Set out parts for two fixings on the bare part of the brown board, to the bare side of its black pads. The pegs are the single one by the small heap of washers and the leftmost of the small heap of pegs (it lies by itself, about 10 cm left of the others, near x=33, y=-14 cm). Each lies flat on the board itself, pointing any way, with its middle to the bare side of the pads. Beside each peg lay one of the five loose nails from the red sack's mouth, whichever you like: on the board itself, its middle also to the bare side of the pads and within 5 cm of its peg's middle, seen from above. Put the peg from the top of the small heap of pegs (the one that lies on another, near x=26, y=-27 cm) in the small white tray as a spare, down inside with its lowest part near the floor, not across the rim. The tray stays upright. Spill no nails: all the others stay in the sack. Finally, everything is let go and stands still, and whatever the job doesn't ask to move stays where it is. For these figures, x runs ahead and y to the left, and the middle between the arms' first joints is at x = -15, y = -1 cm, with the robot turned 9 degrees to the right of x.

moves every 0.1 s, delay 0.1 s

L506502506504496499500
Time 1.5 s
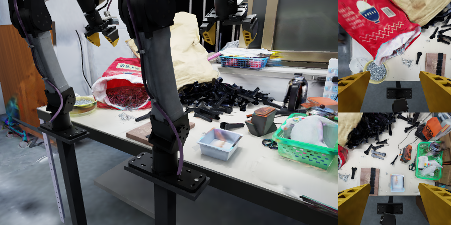C520 R546507417528587541583499445093 L434511493526589536584497446093

L512505512507493497500
L526518505507494497487
L534525497507497496487
L543533486506500496483
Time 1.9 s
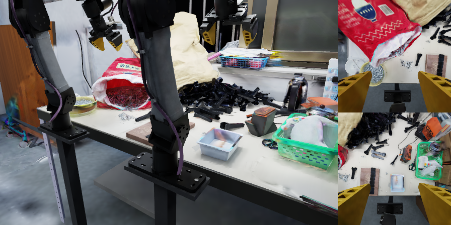C520 R546507417528587541583499445093 L439517492526590536584497446084

L547538482505502496490
L551541481504503496484
L553543481504503495489
L553543481504503495484
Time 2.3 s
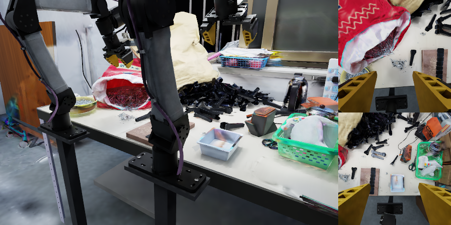C520 R546507417528587541583499445093 L452532483527591531579497439067

L554546480503504496490
L553548482502505497484
L552550483501505498489
L537549487501504499492
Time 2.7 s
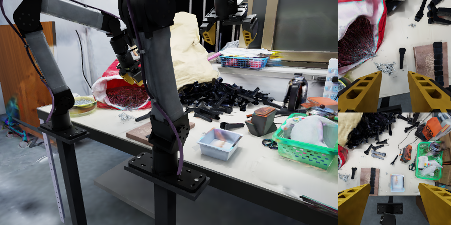C520 R546507417528587541583499445093 L467549473529592526572497431047

L525549490501502500500
L506543494500500503500
L496537497500499505500
L497521501501498503500
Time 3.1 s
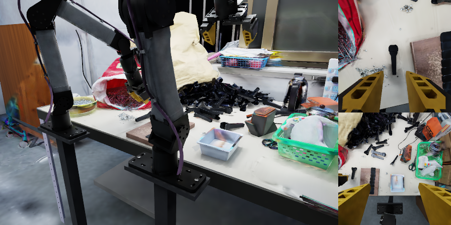C520 R546507417528587541583499445093 L474568466526594520567498426040

L500510502
L502503503
L502502503
L500503502
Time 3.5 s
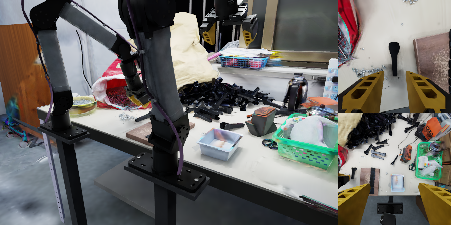C520 R546507417528587541583499445093 L473571466525595520568498427040

L500503502
L499503501
L499503501
L499502500
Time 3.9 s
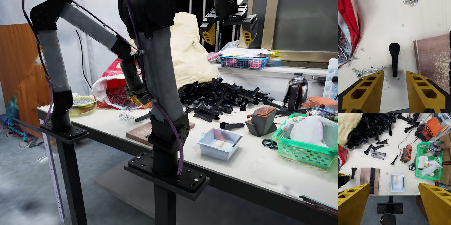C520 R546507417528587541583499445093 L473571466524595522568499427040

hold
hold
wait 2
L506506503501500497500
L513512507502500495500
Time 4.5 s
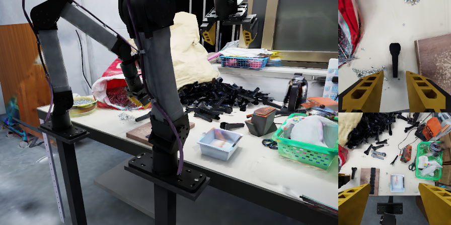C520 R546507417528587541583499445093 L473572466524595522569500428040

L513517507502500495500
L512517507501500496500
L509516506501500497500
L507516505501500498500
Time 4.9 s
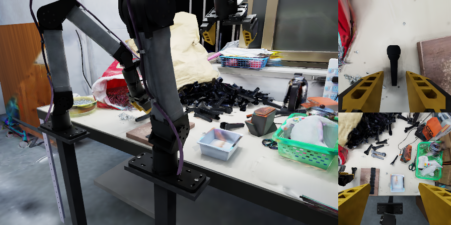C520 R546507417528587541583499445093 L475578467525594523569499428040

L503515504500500499500
L500514503500500500500
L500509503500500500500
L500507502499500501500
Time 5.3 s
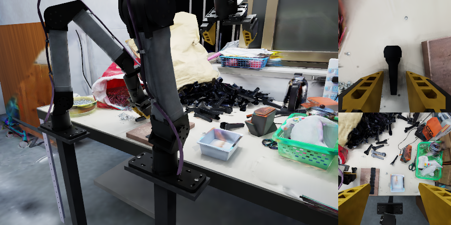C520 R546507417528587541583499445093 L476583467524594523569500428040

L500503502
L500501502
L501499502
L501499502
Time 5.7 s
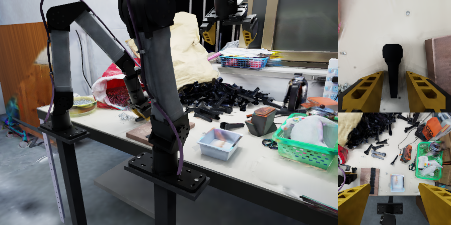C520 R546507417528587541583499445093 L475585467523595522569500428040

L501499502
L501499502
L501499502
L502499502
L502499501
L502499500
L503498500
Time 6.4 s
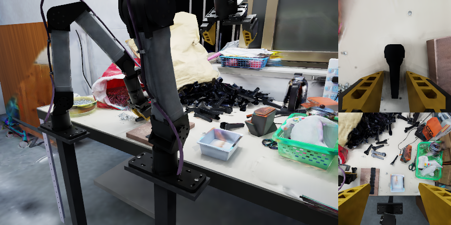C520 R546507417528587541583499445093 L475585468523595522569500428039

L503498500
L502498500
L502498500
L502498500
L502498501
L502499501
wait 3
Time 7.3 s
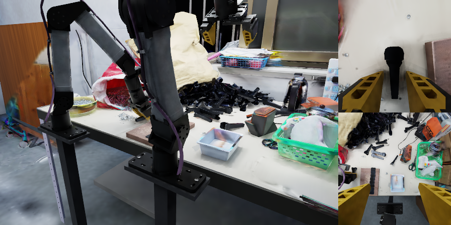C520 R546507417528587541583499445093 L476585468524595522569500428039

hold
L499500499500500500460
L499500499500500500460
L499500499500500500483
L499500500500500500487
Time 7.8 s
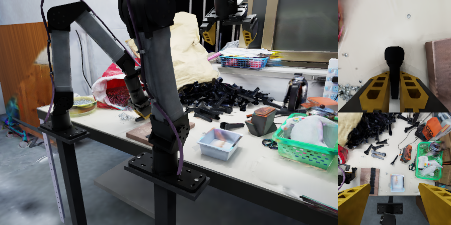C520 R546507417528587541583499445093 L475585468523595522569500428013

L499500500500500500487
L499500500500500500487
L499490500
L500480500
L504468496
L508459492
L518464478500488500490
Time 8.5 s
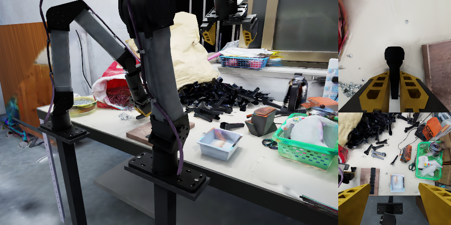C520 R546507417528587541583499445093 L476583469523595522569500428013

L525476464499477502490
L538490454499474502490
L544502456499473503490
L534513468500480503490
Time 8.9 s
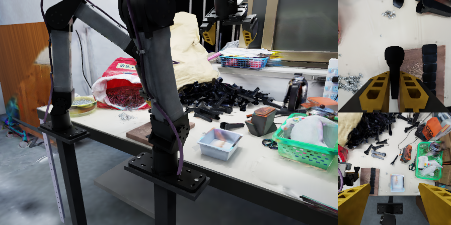C520 R546507417528587541583499445093 L490571459527593523574495433013

L525516478502486502490
L505518492503490504490
L495519500503493505490
L489515503503494505490
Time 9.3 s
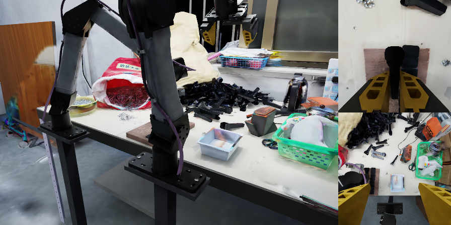C520 R546507417528587541583499445093 L502577448523594524582495442014

L489512503504496505490
L490510503504496504490
L490510503504497504490
L490509502503497504490
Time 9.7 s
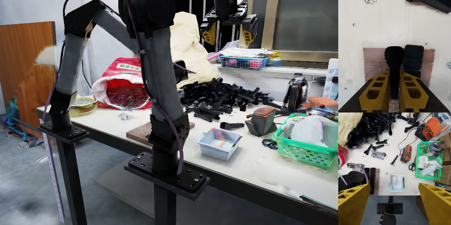C520 R546507417528587541583499445093 L502578448521595524583496444014

L490508502503497504490
L490508502503497504490
L491508502503498504490
L491508501503498504490
L493506500502499503490
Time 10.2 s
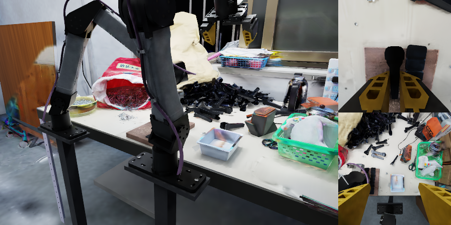C520 R546507417528587541583499445093 L501580449520595526584498445014

L495502500
L497500500
L497500500
L497500500
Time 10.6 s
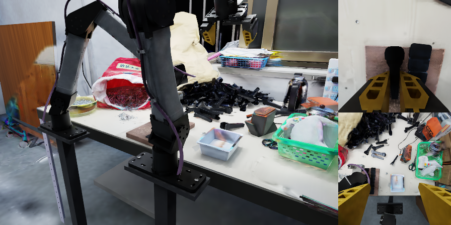C520 R546507417528587541583499445093 L500580449518594527584499446014

L499500500500500501515
L500500501500500501515
L501488500500500500513
L502477500
L497466505
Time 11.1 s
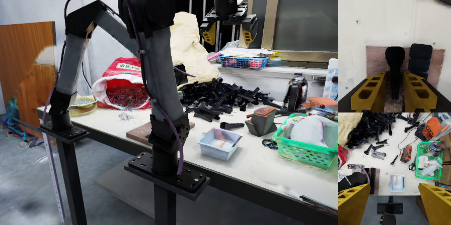C520 R546507417528587541583499445093 L499580449517595528584501446027

L495456511501499497500
L487456530507499491500
L481458548514499485500
L472467566519501482493
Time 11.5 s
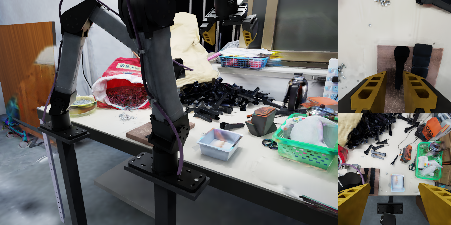C520 R546507417528587541583499445093 L495574452516594530585502447027

L475472573522503479493
L477474575523504478492
L477471574523504478495
L471475570522502480493
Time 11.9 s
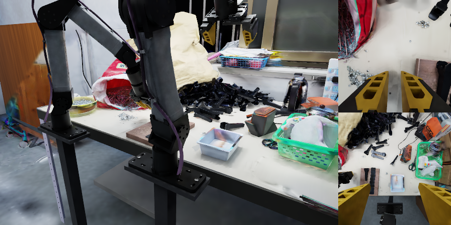C520 R546507417528587541583499445093 L479574470522588543587502451019

L466479567520500483500
L472488562514499487500
L481493559510498490500
L497495550507500492500
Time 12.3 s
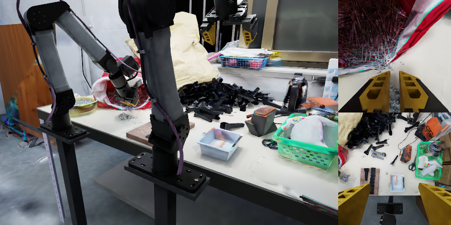C520 R546507417528587541583499445093 L459576489522580556592503460013

L504501540504501495500
L512496527504504495500
L519485521506505492500
L522477520507505490500
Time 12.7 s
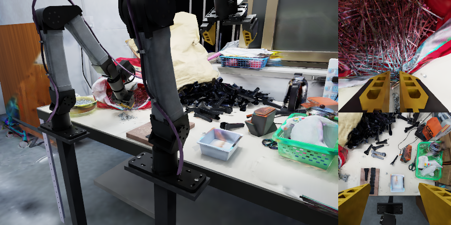C520 R546507417528587541583499445093 L452582499516581556594505466013

L522477519507505491500
L521478518507505491500
L520479517507504492500
L516482514506503493500
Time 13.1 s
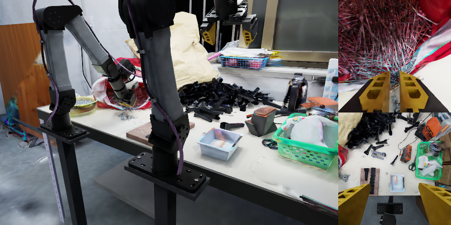C520 R546507417528587541583499445093 L454581501520579558593503465013

L511487509504502495500
L505493504502501497500
L502497502
L501498501
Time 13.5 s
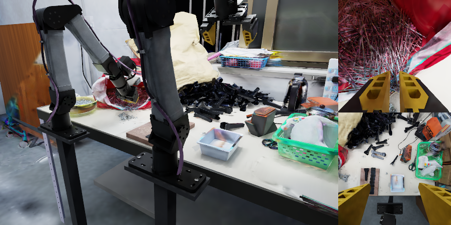C520 R546507417528587541583499445093 L457577504525576560593500462013

hold
hold
hold
hold
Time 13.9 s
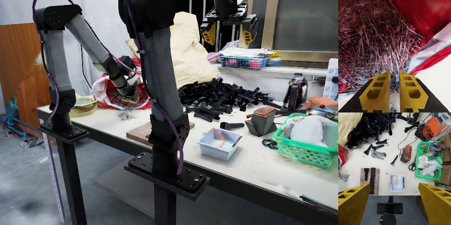C520 R546507417528587541583499445093 L457577504525576560593499462013

hold
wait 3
L502500503502496498500
L504501507504492496500
L502507506504492497500
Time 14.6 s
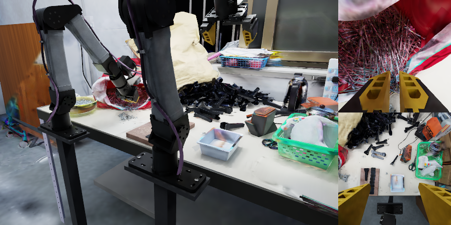C520 R546507417528587541583499445093 L458577504525575561593499463013

L499515504502493499500
L497519499500495501500
L495522496498497502500
L493522493498498503500
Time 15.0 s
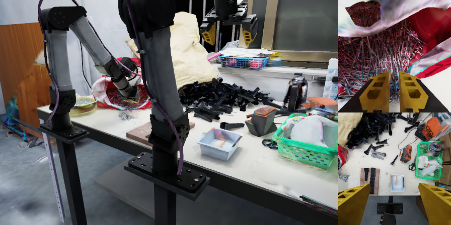C520 R546507417528587541583499445093 L459578507524573564595497468013

L492523491497498503500
L491523490497498504500
L490522489496498504500
L490520489496498504500
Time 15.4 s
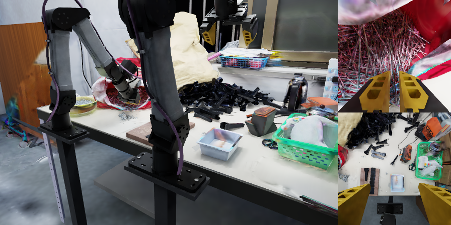C520 R546507417528587541583499445093 L459581507524573564595497468013

L491517490497498504500
L491516490497498504500
L491516490497498504500
L491516490497498504500
L491516490497498504500
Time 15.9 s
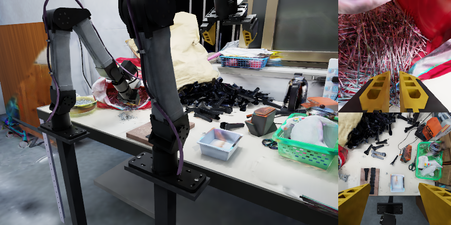C520 R546507417528587541583499445093 L458581506523573564595497468013

L493514491497499503487
L492513492497499503487
L493511493496500503500
L494511493496500503500
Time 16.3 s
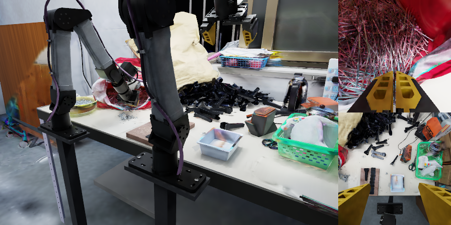C520 R546507417528587541583499445093 L458582506523572565595497469002

L494511493496500504500
L494511493496500504500
L494502493496500504499
L494494494496501504499
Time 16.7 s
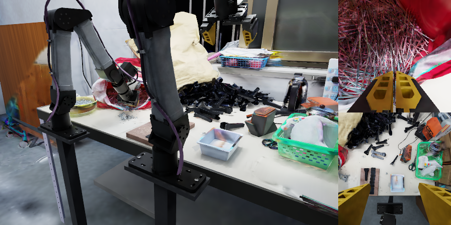C520 R546507417528587541583499445093 L458582506523572565595498470002

L492486487495501504499
L490476480496501503499
L490475476497501502499
L492477477
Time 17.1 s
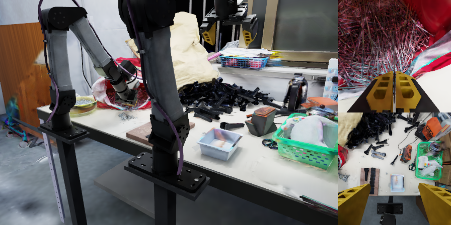C520 R546507417528587541583499445093 L456580502521575563595499470002

L493485484
L495491492
L498491498
L500489500
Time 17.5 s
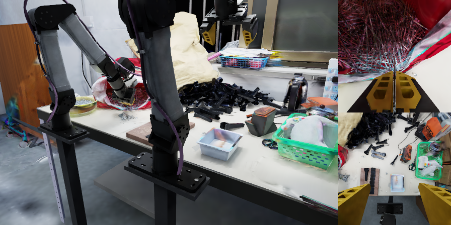C520 R546507417528587541583499445093 L454578497520576561595500469002

L501488501
L502488501
L502488502
L502491502
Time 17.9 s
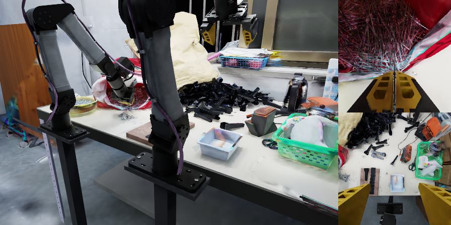C520 R546507417528587541583499445093 L454577497520577561595500469002

L502494502
L502497502
L502497502
L502497502
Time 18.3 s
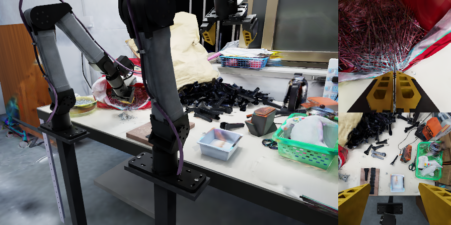C520 R546507417528587541583499445093 L454576497520576562595500469002

L502497502
L502497502
L502497502
L502497502
L502497502
L502498502
L501499501
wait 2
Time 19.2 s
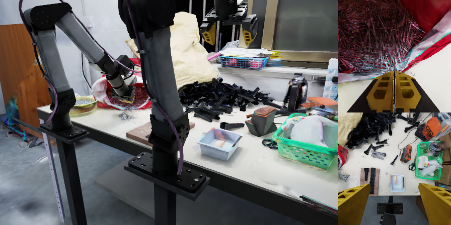C520 R546507417528587541583499445093 L454575497521576562595499469002

L486504488497494503499
L471509474495489507499
L469504460496489505499
L468503449498491503499
L490502445499499499499
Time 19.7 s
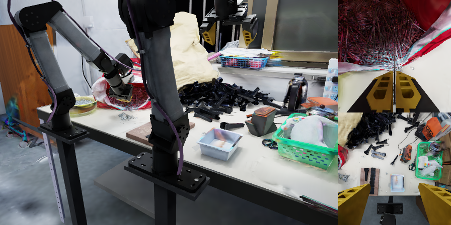C520 R546507417528587541583499445093 L451572491518575564596499474002

L511500447501505497499
L534507448499512499499
L545514448498516503499
L554515450498518505499
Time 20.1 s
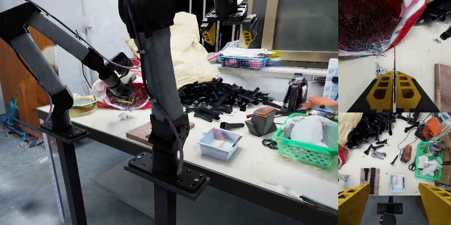C520 R546507417528587541583499445093 L460569473531572562592495460002

L563511453499520504499
L562506459500516500499
L559505465501513497499
L544512475501508497499
